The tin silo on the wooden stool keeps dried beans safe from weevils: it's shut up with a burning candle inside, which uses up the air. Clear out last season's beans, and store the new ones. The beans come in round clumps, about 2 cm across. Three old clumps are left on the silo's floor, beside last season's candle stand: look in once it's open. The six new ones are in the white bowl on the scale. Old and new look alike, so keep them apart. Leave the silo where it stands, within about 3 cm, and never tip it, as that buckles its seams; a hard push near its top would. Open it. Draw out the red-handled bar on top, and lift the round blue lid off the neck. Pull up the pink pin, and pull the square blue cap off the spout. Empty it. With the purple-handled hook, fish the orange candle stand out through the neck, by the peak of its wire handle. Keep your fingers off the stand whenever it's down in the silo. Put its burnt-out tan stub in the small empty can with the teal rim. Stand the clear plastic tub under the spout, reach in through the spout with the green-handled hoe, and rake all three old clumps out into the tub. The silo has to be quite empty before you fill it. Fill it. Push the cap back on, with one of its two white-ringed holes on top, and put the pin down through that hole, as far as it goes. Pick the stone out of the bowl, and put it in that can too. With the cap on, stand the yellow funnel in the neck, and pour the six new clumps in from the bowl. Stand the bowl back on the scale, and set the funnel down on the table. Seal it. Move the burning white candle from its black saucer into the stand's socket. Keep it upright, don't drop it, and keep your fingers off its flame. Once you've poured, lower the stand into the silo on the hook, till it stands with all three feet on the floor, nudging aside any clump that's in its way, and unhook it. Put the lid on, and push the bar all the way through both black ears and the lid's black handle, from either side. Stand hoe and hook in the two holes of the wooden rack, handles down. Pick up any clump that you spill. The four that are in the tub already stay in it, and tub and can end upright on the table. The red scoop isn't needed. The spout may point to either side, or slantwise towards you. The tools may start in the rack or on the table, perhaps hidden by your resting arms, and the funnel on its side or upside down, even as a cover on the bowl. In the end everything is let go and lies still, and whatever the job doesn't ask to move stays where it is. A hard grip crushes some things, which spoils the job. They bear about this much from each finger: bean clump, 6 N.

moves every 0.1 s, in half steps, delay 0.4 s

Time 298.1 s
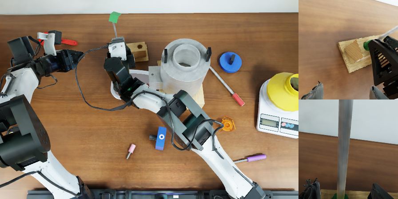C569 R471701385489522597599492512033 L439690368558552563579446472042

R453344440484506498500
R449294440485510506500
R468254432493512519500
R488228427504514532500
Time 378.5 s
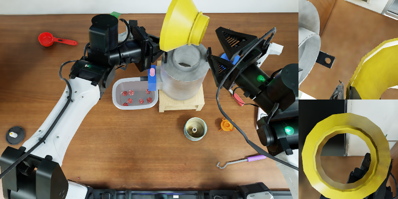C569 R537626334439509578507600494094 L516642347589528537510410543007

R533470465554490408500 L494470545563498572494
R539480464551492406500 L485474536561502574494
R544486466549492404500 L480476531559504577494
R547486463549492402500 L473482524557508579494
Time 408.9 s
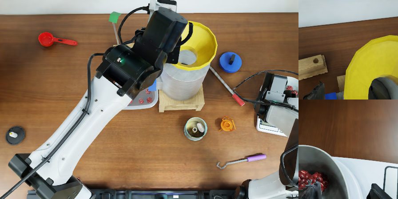C569 R627704323582555516501526403032 L510634347517562577598495483040

R496506499
R496508499
R496506499
R496508499
R496508499
R496508499
R496508499
R496506499
R496508499
R496506499498498502468
R496506499498498502468
R495510495497498505489
R495512495495498505491
R495512495495498505491
R495512495495498505491
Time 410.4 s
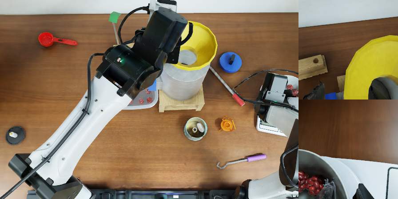C569 R627703323582554517501528404010 L510634347517562577598495483040

R495512495495498505491
R495512495495498505491
R495492495495498505491
R495472495495498505491
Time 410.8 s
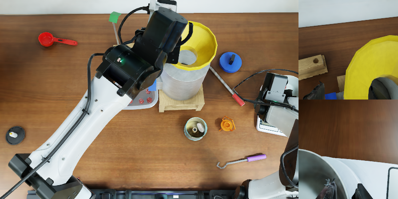C569 R627703323582554517501528404010 L510634347517562577598495483040

R495452497
R497436505
R493406523508490499491
R488376542514484496492
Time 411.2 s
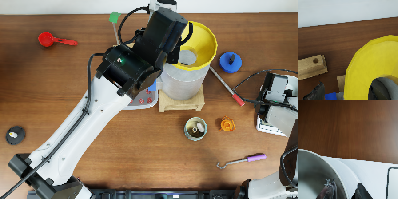C569 R626703322582556516501526403009 L510634347517562577598495483040

R483348565521474493492
R479338578521466493492
R471346585517456494492
R468356589514450496492
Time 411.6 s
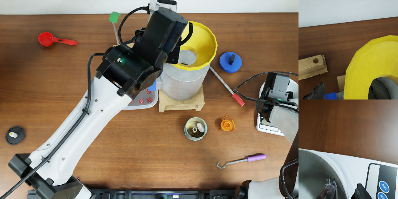C569 R624698319578561513504517401009 L510634347517562577598495483040

R464366590512446496492
R462370590512442496492
R458374591512440496492
R458376589512440496492
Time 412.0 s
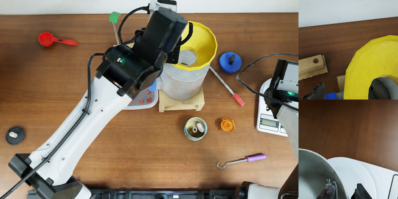C569 R622681330575559530521522405009 L510634347517562577598495483040

R458380587514440498492
R457388585514440498492
R455400583510440499492
R459412581508440499492
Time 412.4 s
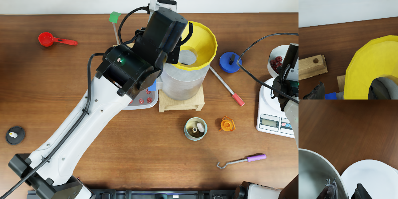C569 R617669342563560550547522414009 L510634347517562577598495483040

R457416579508440499492
R452414575510440499492
R447412572512438500492
R443410569514438500492
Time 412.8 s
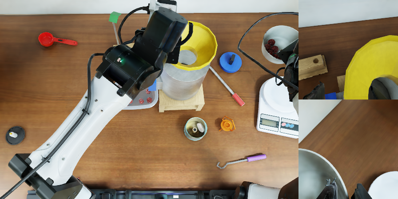C569 R611658354545560566569524432009 L510634347517562577598495483040

R438412563514438500492
R431416558514438500492
R424418549514438500492
R417418542514440500492
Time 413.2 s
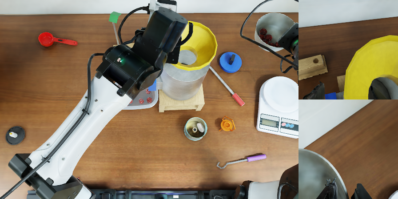C569 R606653364527561574583524450009 L510634347517562577598495483040

R409422529516444500492
R407426517516450502492
R410434509514456502492
R426440506514466502492
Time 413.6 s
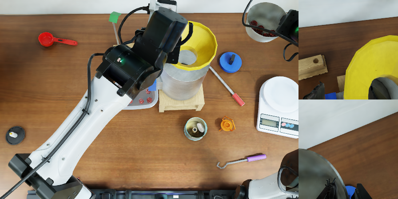C569 R597648372501562578594526478009 L510634347517562577598495483040

R439446500514474502492
R447450495512480502492
R449450493512482502492
R452450491510484501492
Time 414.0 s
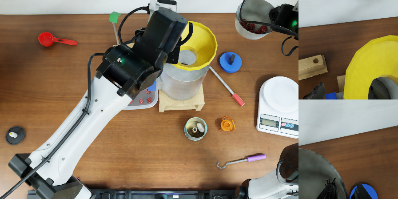C569 R587644374485560578596527498009 L510634347517562577598495483040

R456450488510486501492
R458448488512488502492
R460444489514488502492
R460446485512488502492
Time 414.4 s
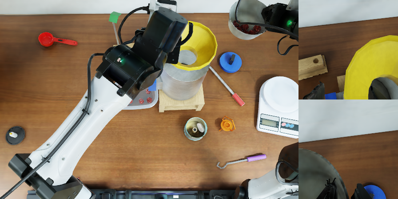C569 R582644374480560577596527504009 L510634347517562577598495483040

R464446485512490502492
R468444486512492502492
R474446486512492502492
R476444485512494502492
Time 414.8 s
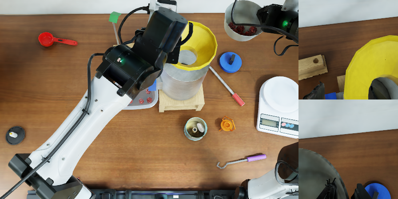C569 R580645374478561576596527507009 L510634347517562577598495483040

R476446485512494502492
R476446485512494502492
R478444485512494502492
R478446485512494502492
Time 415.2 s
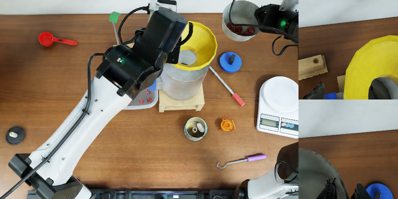C569 R579645374477561576596527507009 L510634347517562577598495483040

R476446485512494502492
R476446485512494502492
R478446485512494502492
R478446485512494502492
R476446485512494502492
R476446485512494502492
R478446485512494502492
R478446485512494502492
R476446485512494502492
R476446485512494502492
R476446485512494502492
R478444485512494502492
R478446485512494502492
R480448487512494502492
R482454488510496503492
R484458490510496503492
R484458490510496503492
R484458490510496503492
R484458490510496501492
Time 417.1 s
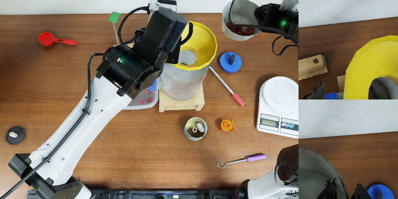C569 R578643373476560577596527509009 L510634347517562577598495483040

R484458490510496501492
R487462492508496501492
R489470493506498501492
R491472495506498501492
R491472495506498501492
R491472495506498501492
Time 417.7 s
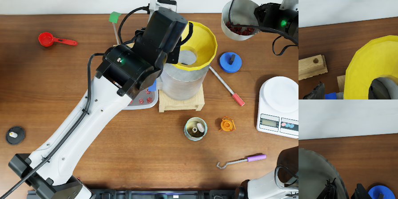C569 R577641373476558577596527510009 L510634347517562577598495483040

R491472495506498501492
R491472495506498501492
R493474495506498501492
R495476497
R498482498
R498488502
R500490502
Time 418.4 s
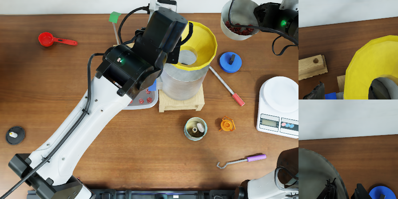C569 R576640372475558578596527511009 L510634347517562577598495483040

R500490502
R496470499510500488492 L484470488504502499500
R489450495517500475492 L468440476508502501500
R489440493522502469492 L446438459512504500500
R495436495523504464492 L428436449520504497500
R504444497521506465492 L416454437520506499500
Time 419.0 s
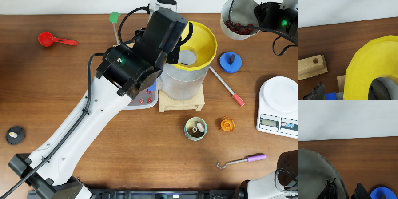C569 R575639372474557578596527512009 L510634347517562577598495483040

R512464502514506474492 L436480459512504502500
R510466503514508474492 L440510464509504505500
R506460501518508471492 L442530464507506505500
R499452496520506469492 L427536452505506507500
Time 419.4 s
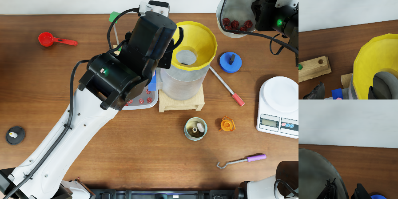C569 R571631370479552583598513517009 L502625340519555581598495481040

R505464495515506476492 L446514461506506503500
R507474495513508474492 L448514461508506503500
R504480497512508472492 L446528459506506503500
R495482495514508470492 L433542451505506505500
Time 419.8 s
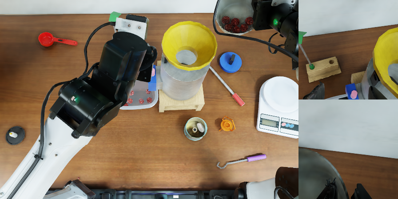C569 R568625369484548587598500518009 L492628334519552584598497480040

R503492495509508475492 L453524464505506503500
R505496495509510475492 L454524462505508503500
R503498495510510472492 L452534460505508503500
R495496493510510470492 L441544452503508504500
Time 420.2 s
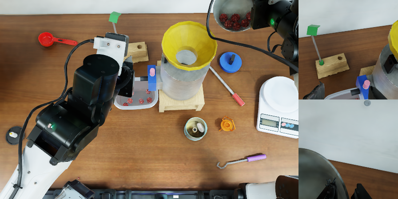C569 R566619368488541590598488518009 L482630327519547586598498480040

R503500494507510475492 L462528463505508503500
R499494492510510470492 L465528465503510504500
R492492489515512464492 L458536461501510504500
R479490483518510457492 L470534470498508502500
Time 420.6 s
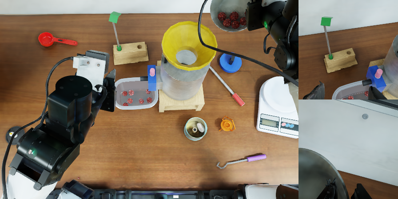C569 R562616366492536593596476517009 L472633320518545588598499480040

R481490478520512453492 L495522478498512502500
R491496481516514455492 L509516491498512502500
R496504486513516460492 L506522497494508503500
R501510492509516464492 L502522498494504503500
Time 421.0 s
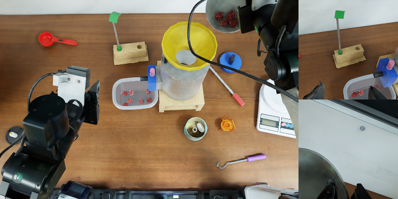C569 R557611363495526596591462515009 L464635314518541589598500481040

R499514492509516466492 L500520498494504503500
R499514490509516466492 L500520498
R496512488509514466492 L500520498
R497512490509514466492 L500518498
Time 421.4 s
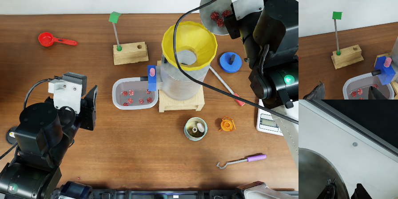C569 R551607359499515599583445509009 L465635313521540589597500477040

R495514491509514466492 L500518498
R493518491509514466492 L500518498
R492520489507514467492 L500518500
R494522489507514467492 L500518500
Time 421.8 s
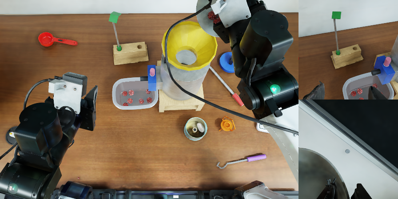C569 R547606357502506600575434503009 L465635313521540589597500476040

R494520489509514466492 L500518498
R492522489509514466492 L500518498
R490524489507512467492 L500518498
R489526491505512467492 L500518498
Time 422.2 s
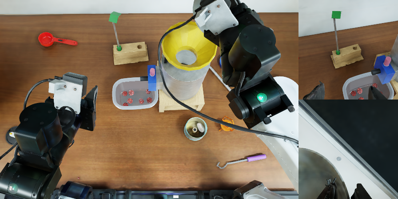C569 R542605354502497600565424496009 L465635313521541589597500476040

R489524491507512467492 L500518500
R489524491507512467492 L500516500
R489526491507512465492 L500512500
R487528492507512465492 L500510500
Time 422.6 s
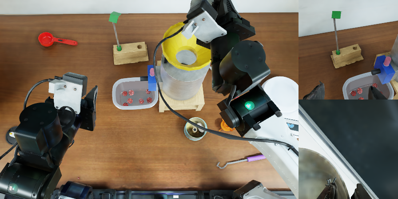C569 R538605351502487599555417488009 L465635313522541589597500476040

R485530492505512465492 L500510500
R483536492505512465492 L498508500
R483538494505512465492 L498508500
R481542497503512465492 L500508500
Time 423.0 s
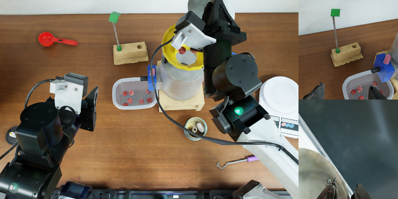C569 R534604348500477597544412479009 L465636313522542588597500476040

R478544501503512463492 L500508500
R485546506498512472492 L500508500
R484550512496510472492 L500508500
R480554513496510472492 L500508500
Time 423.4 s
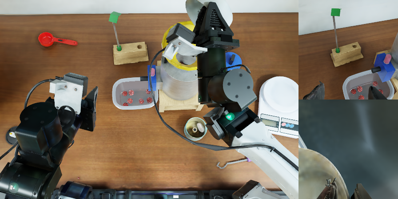C569 R531603345498468595532410470009 L465636313522542588597500476040

R478554513496508474492 L500508500
R476558515496508472492 L500508500
R476558515496508472492 L500508500
R472556514496506472492 L500504500
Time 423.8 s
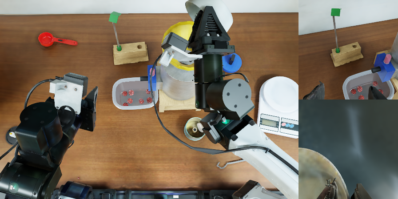C569 R530602342497462592523410463009 L465636313522542588597500476040

R472556516495504477492
R478552517493504481492
R482550519492504485492
R484548518490504487492
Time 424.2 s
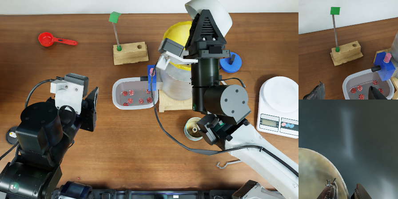C569 R528604341496459591515410460009 L465637313522542588597500475040

R485546520490502489492
R487546520490502489492
R487546520491502491492
R487546520491502491492
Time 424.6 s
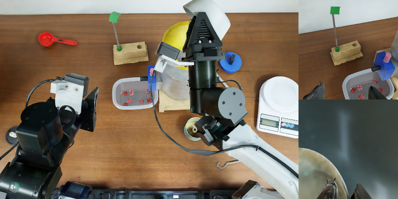C569 R527604341495458590511410458009 L465637313522542588597500475040

R489548520491504491492
R489548520491504491492
R489548522489504491492
R487548522488502490492
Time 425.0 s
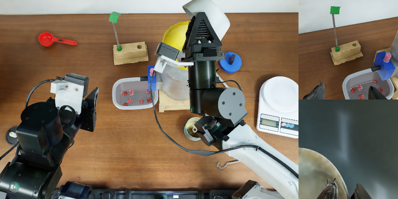C569 R526604340495457590511410458009 L465637313522543588597500475040

R487548522489502491492
R487548522489504491492
R487548522489504491492
R487546522489504491492
R489546522489504491492
R489546522489504491492
R489546522489504491492
R489546522489504491492
R489546522489504491492
R492540517491504491492
R497528510493504495492
R501514504
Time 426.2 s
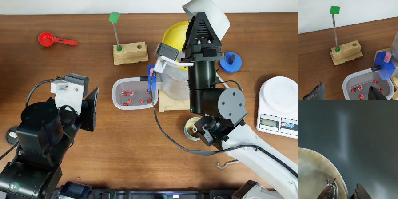C569 R526605341494458590511410459009 L465637313522543588597500475040

R503508504
R503508504
R503508504
R503508504
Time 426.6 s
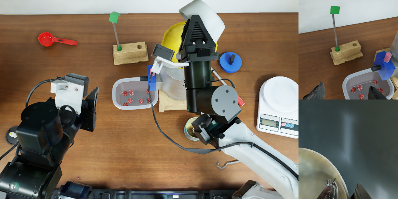C569 R524609343493461592507408461009 L465637313522543588597500475040

R502508502
R502506502
R502504502
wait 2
R507484505503494520492
R514462510504488540492
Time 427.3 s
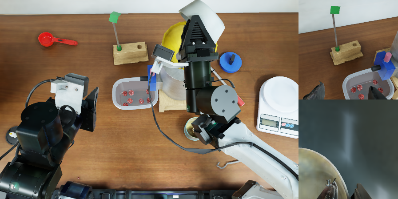C569 R525610343494461592507408462009 L465637313522543588597500475040

R538448527501486563492
R564428539497488579492
R602428548494498590492
R622440550491504596492
R639462543491514594492
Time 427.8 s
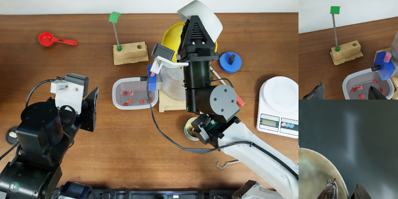C569 R525610345494464593517408466009 L465637313522543588597500475040

R648470532493520594492
R648480516498526589492
R646484506502532587492
R643492494507536582492
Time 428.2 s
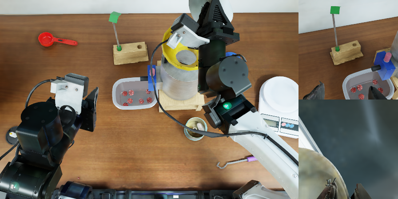C569 R541610356510479597547415477008 L465637313522543588597500475040

R641494486511542579492
R634506479515544575492
R630510476518548570492
R625520470519550566492
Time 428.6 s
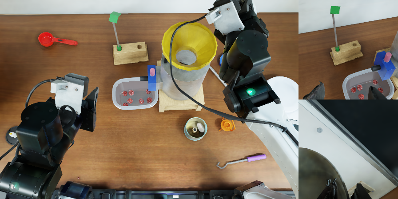C569 R563620361531502595569431478008 L465637313522543588597500475040

R621530469521554564492
R615540468524556559492
R608554467524558557492
R604574463524560553492
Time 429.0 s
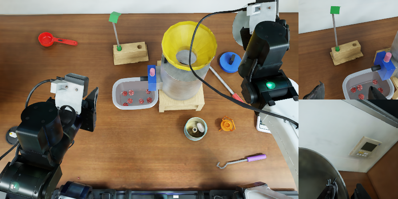C569 R584631358550520584580452463008 L465637313522543588597500475040

R599590458521562550492
R592602453523562545492
R588606449524564543492
R581608444526564539492
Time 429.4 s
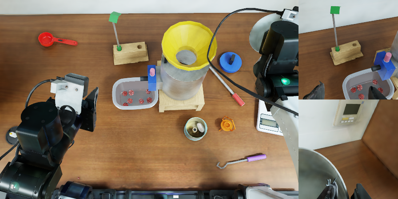C569 R601642353565532569576475440008 L465637313522543588597500475040

R577608441529566536492
R568610436530566530492
R563612433530566528492
R556610427534564524493
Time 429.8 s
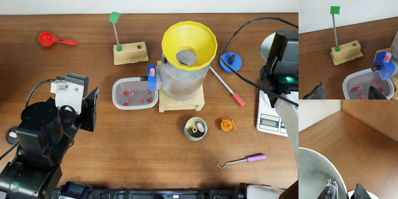C569 R612658347574543552561491421008 L465637313522543588597500475040

R553606428537564519493
R541590436534556513492
R532578443529550508493
R525556462523536503493
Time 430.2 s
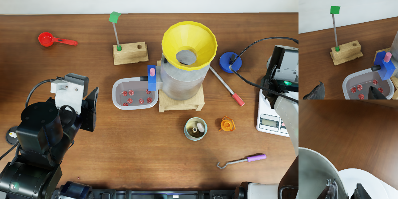C569 R622681336578554531532508405008 L465637313522543588597500475040

R521544475516526500493
R518538483512518496493
R516538486507514495493
R514524486503512495493
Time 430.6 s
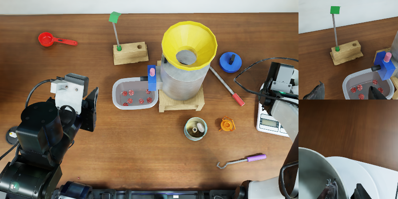C569 R626697327580557520509521403008 L465637313522543588597500475040

R514508486501510496493
R512506484497508496493
R512506484497508496493
R512506484497508496493
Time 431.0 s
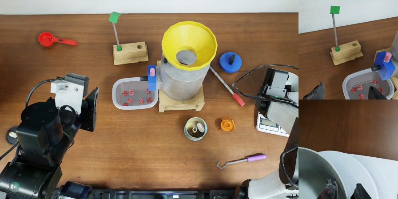C569 R626703327580556519505526404008 L465637313522543588597500475040

R512506484497508496493
R512506484497508496493
R512506484497506496493
R512506486497506496493
R508506487496504499493
R507506489
R507506489
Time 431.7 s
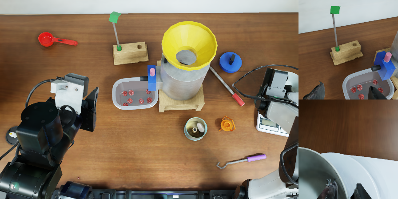C569 R627703327581555519503527404008 L465637313522543588597500475040

R507506489
R507506489
R507506489
R507506489
R505506489
R505506491
R503506492
R503506492
R503506492496500499525 L529488502499516504500
R503506492496500499525 L559476504495534511500
